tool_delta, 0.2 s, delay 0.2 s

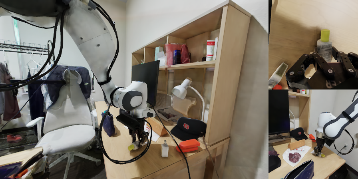R 26 375 492, 0 100 0, -68 0 73, 45. Camera 394, 0 14 99, 100 -3 0

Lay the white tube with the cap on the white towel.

R496499502500500501458
